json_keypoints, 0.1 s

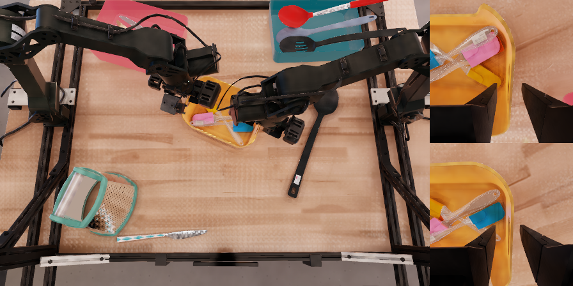R -44 -89 64, 7 13 -99, -40 -90 -14, 27. L 41 85 67, 6 -20 -98, 41 90 -16, 28. Camera -300 27 831, 27 0 -96, 0 -100 0
{"right": {"points": [-52.0, -104.6, 182.8, -34.7, -67.9, 67.5, -53.6, -110.3, 60.7]}, "left": {"points": [34.1, 108.6, 184.8, 50.8, 106.5, 63.6, 31.4, 63.6, 71.0]}}

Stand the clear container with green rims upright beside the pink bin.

{"right": {"points": [-51.6, -108.8, 191.1, -34.3, -71.7, 75.8, -53.5, -114.9, 68.9]}, "left": {"points": [27.2, 119.4, 214.4, 42.1, 114.9, 93.1, 23.6, 72.0, 101.7]}}
